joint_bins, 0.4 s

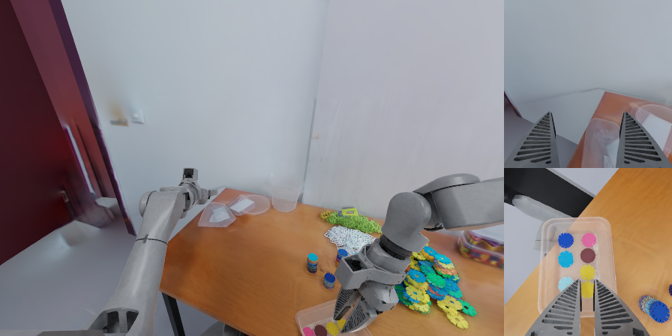R joints 44 -75 -162 -135 23 -27 41, 49 -202 21, -6 27 -96, 97 22 0, 22. L joints 68 0 0 -101 0 55 1, 508 233 117, 88 1 -47, 1 -100 -1, 119. Base. Camera -240 25 584, 90 -1 -43, -1 -100 0

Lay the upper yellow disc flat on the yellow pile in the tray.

128 128 129 126 128 125 128 38 128 128 128 128 128 128 128 252 128 128 128
